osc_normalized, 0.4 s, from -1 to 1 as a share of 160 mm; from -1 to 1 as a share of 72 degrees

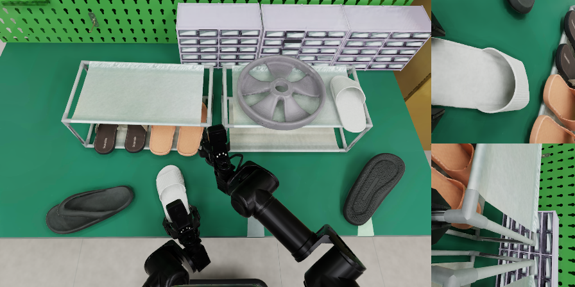R 626 25 140, 90 24 -37, 26 -96 1, 12. L 380 121 12, 64 35 -68, 48 -88 0, 82. Camera 153 1 969, 46 0 -89, 2 -100 1

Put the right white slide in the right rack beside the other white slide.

[0.000, 0.000, 0.000, 0.000, 0.000, 0.000, 1.00, 0.003, -0.001, 0.003, 0.001, -0.005, 0.000, -0.67]
